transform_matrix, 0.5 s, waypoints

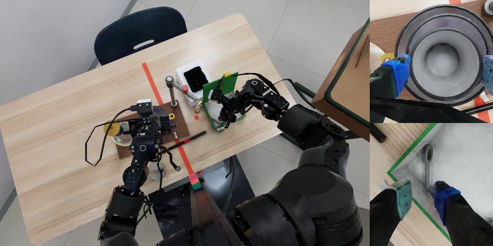R 242 -200 61, -3 37 -93, 67 -68 -29, 18. L 320 49 134, 54 -16 -83, -28 -96 0, 62. Camera 144 1 770, 18 -8 -98, -41 -91 0
right matrix: 0.738 0.675 -0.027 0.242 0.635 -0.680 0.367 -0.200 0.229 -0.288 -0.930 0.061; gripper: 0.018
left matrix: 0.798 -0.277 0.536 0.320 -0.229 -0.961 -0.155 0.049 0.558 0.001 -0.830 0.134; gripper: 0.062

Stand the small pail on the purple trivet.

right matrix: 0.738 0.674 -0.027 0.242 0.634 -0.680 0.368 -0.200 0.230 -0.288 -0.930 0.061
left matrix: 0.801 -0.270 0.535 0.323 -0.224 -0.963 -0.150 0.047 0.556 0.001 -0.831 0.124; gripper: 0.040
